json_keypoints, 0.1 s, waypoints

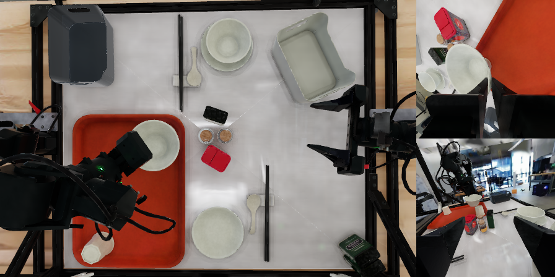R 31 -215 173, 15 99 -6, 97 -16 -17, 79. L -36 172 156, 17 -25 -95, -54 78 -30, 4. Camera 6 -9 697, 0 3 -100, -1 -100 -3
{"right": {"points": [12.5, -333.8, 180.5, -17.4, -207.5, 181.4, 78.7, -223.3, 165.0]}, "left": {"points": [-56.0, 202.9, 270.6, -42.6, 181.8, 152.6, -29.5, 162.9, 159.9]}}

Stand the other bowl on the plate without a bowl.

{"right": {"points": [12.3, -333.7, 180.9, -17.7, -207.2, 180.4, 79.5, -223.6, 165.0]}, "left": {"points": [-139.9, 150.3, 240.7, -136.6, 115.6, 125.4, -132.3, 97.5, 132.7]}}
